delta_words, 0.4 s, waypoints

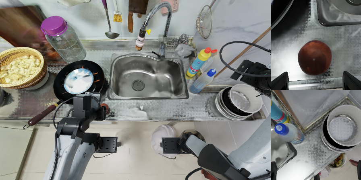R 404 375 207, 34 83 45, 79 0 -61, 98. L -211 617 173, 4 87 49, 100 0 -7, 65. Camera 709, -2 91 42, 100 2 0

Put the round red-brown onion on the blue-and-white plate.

R right 0 open 1 L right 1 open 25
